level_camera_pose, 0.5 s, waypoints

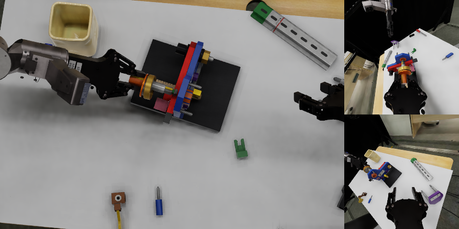R 250 915 229, -50 70 51, 86 34 38, 55. L -64 957 264, 90 44 -8, -29 45 -85, 18. Camera 1087, 0 98 20, 100 0 0
R563729307450570551586534538055 L484739316590544492471545415018

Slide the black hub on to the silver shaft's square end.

R563729307450570551586534538056 L487739315590544492471545415000
